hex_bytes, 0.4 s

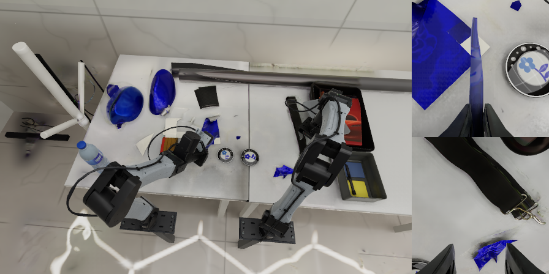R 418 808 447, 0 100 -1, 69 -1 -73, 42. L -3 865 433, 46 70 55, 78 -3 -62, 12. Camera 931, 0 87 50, 100 0 0

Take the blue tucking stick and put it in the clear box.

73A6257ED8047E899C90E91D937920653858964FFF
